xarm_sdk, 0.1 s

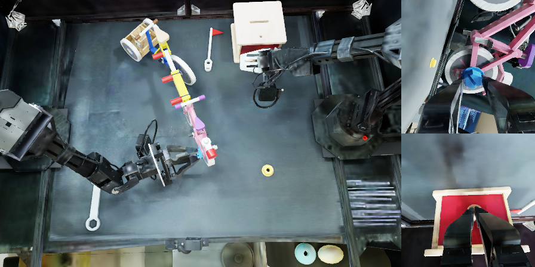R 217 -221 61, 50 -1 -87, 2 100 0, 0. L -91 -12 102, 35 -94 -4, 37 10 92, 24. Camera -290 -27 914, 30 0 -95, -3 -100 -1
right.set_servo_cartesian([217.1, -221.1, 60.6, -179.8, 29.9, 179.0])
right.set_gripper_position(0)
left.set_servo_cartesian([-90.9, -12.3, 101.7, 92.4, 22.3, 21.3])
left.set_gripper_position(337)

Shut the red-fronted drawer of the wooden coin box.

right.set_servo_cartesian([219.2, -221.0, 62.6, -179.7, 30.1, 179.0])
left.set_servo_cartesian([-90.9, -12.3, 101.7, 92.4, 22.4, 21.3])
left.set_gripper_position(0)
